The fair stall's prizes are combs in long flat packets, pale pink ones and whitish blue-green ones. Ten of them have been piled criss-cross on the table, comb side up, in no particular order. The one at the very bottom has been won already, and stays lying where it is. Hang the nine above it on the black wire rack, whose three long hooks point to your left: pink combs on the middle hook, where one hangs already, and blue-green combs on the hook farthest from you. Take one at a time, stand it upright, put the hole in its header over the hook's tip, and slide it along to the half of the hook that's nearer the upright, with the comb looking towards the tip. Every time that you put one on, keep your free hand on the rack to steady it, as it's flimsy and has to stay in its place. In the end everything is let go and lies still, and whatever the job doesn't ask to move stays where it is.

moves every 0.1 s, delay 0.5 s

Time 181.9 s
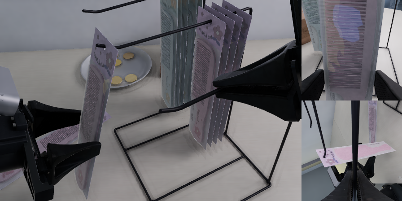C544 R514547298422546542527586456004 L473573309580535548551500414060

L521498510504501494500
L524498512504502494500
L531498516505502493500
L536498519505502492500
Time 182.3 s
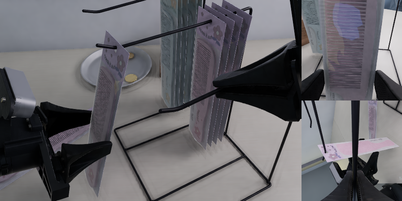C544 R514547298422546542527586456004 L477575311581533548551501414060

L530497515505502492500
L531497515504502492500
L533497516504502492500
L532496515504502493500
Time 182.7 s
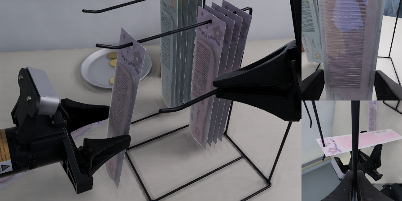C544 R514547298422546542527586456004 L484576314583527548550501413060

L528496514504501494500
L524496512503501495500
L522496510503501495500
L518496508502501496500
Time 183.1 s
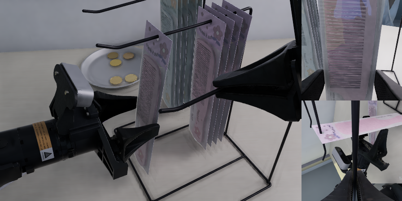C544 R514547298422546542527586456004 L496577321586518547548500412060

L515496505502501497500
L512496504501501497500
L510496503
L509496503501501498500
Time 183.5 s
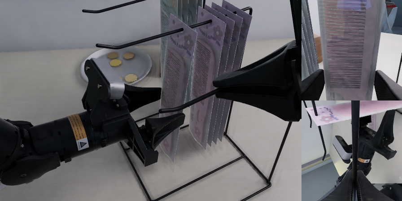C544 R514547298422546542527586456004 L504577325587513547547501412060

L509496503
L509497503
L507498502500501499500
L504498501
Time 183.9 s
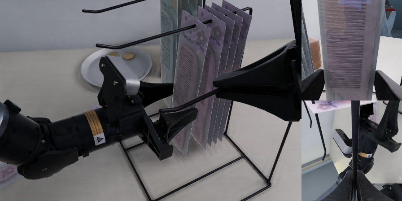C544 R514547298422546542527586456004 L509577328588510546546501411060

L502498500
L501498499
L501498499
L501498498
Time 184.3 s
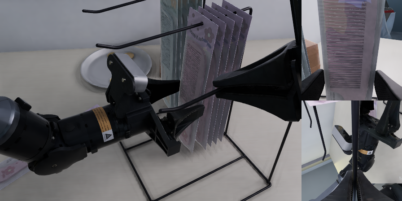C544 R514547298422546542527586456004 L512576329588509546546502411060

L501498498
L501498498
L501499499
L501498499
L501498499
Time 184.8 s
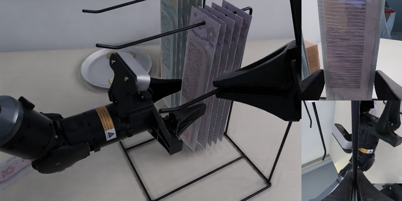C544 R514547298422546542527586456004 L512576329588509546546501411060

hold
hold
hold
hold
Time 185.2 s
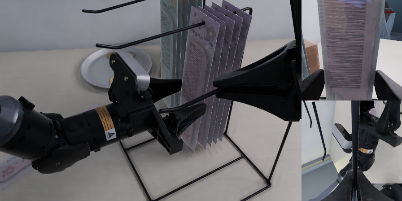C544 R514547298422546542527586456004 L513576329589509546546501411060

L500499500501500500514
L500499500501500500514
R500500500500500500531 L487500493500499501509
R500500500500500500531 L474502486499499503500
R502498499500500500540 L462504480498498504500
R503496498501500500523 L459505480498498504500
R503495497501500500511 L461505483499498504500
R502496498 L473503489499498502500
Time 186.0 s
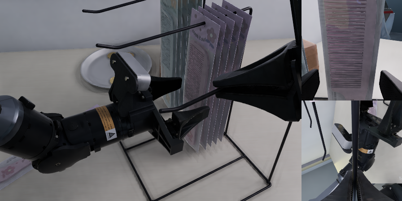C544 R514547298422547542527586456009 L513576329589508545545501411073

R505494496 L478503490500499502500
R508492494 L480502491500499502500
R509492492 L480503490499499502500
R506493493 L484503493
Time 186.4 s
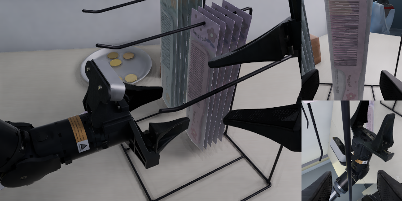C544 R515548298423548542529585455053 L503576323588513546546500411073

R506494494 L490503496
R506494494 L493502498
R507493494 L495502499
R507493493 L495502499
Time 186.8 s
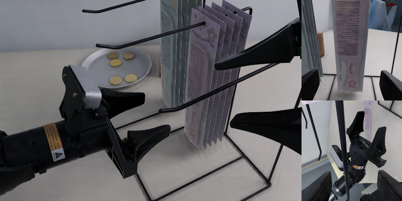C544 R517548296423549541529584455054 L495576319587515547547501412073

R505494494 L495502499
R504494494 L495502499
R504493494 L497502500
R503493496 L498501500
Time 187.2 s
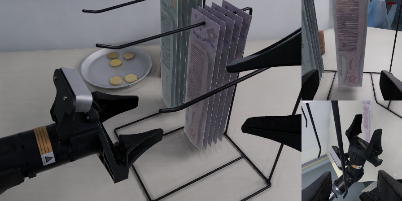C544 R518547295423549541528584454054 L494576319587516547547500412073

R501494498
R500494499
R500494500
R500494500
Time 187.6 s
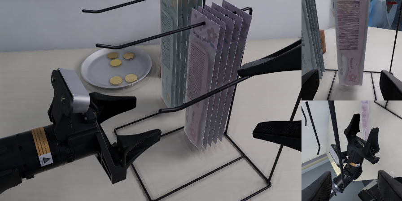C544 R521546293423549541529584454054 L493577318587516547548500412073

R499494500
R499494500
R499495500
R499496500
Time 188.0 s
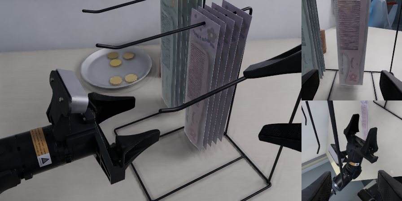C544 R521546292423549541529584454054 L493577318587516547548500412073

R500497501
hold
hold
hold
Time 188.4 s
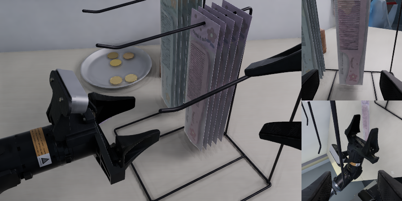C544 R521546292423548542529585455054 L493577318587516547548500412073

hold
hold
hold
hold
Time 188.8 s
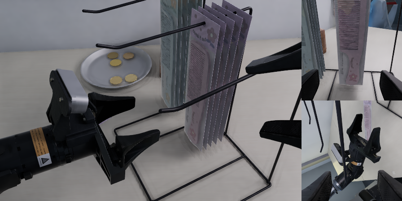C544 R521545291423547542528585456054 L493577318587516547548500412073

hold
hold
hold
hold
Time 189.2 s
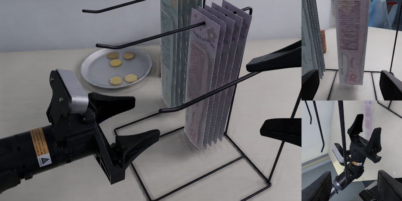C544 R521544292423547543528586456054 L493577318587516547548500412073

hold
hold
hold
hold
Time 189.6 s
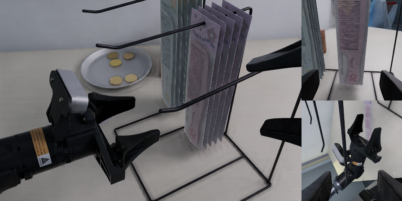C544 R521544292423547543528586456054 L493577318587516547548500412073

hold
hold
hold
hold
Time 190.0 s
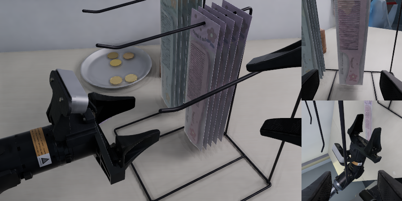C544 R521544292423547543528586456054 L493577318587516547548500412073

done
